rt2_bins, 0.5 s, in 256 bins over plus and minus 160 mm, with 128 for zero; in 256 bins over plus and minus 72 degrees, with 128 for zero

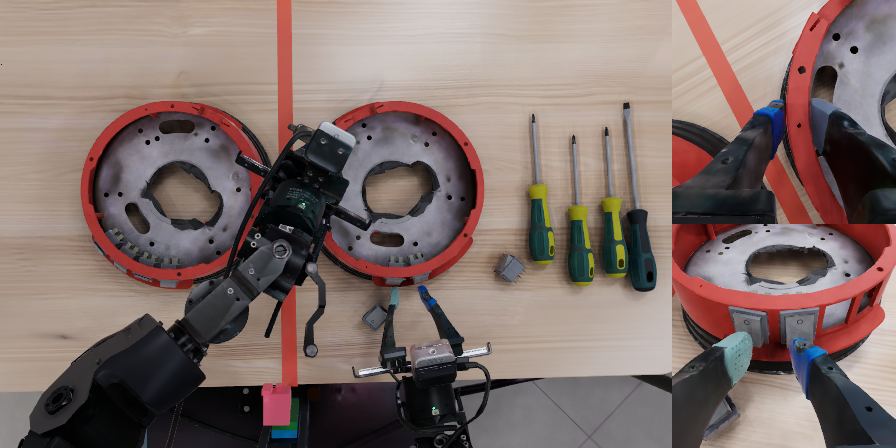R 207 -153 62, 93 12 -35, 13 -99 0, 27. L 381 -50 65, 60 -25 -76, -48 -87 -9, 13. Camera 296 -39 808, 0 -4 -100, -2 -100 4

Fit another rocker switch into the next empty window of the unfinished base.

0 123 127 129 128 128 128 180 128 128 128 128 128 128 255
